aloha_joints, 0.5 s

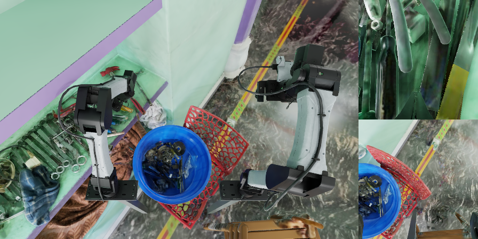R joints -13 76 99 -84 -6 -11, 273 -325 306, 47 0 -88, -1 -100 -1, 98. L joints -7 120 82 -50 -43 -85, 399 349 42, 10 68 -73, 98 -18 -3, 0. Camera -146 6 868, 49 -1 -87, 0 -100 1
[-0.115, 2.096, 1.425, -0.865, -0.759, -1.475, 0.00, -0.233, 1.335, 1.722, -1.473, -0.109, -0.193, 1.00]

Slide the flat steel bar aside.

[-0.075, 2.121, 1.393, -0.797, -0.796, -1.418, 0.00, -0.233, 1.335, 1.722, -1.473, -0.109, -0.193, 1.00]
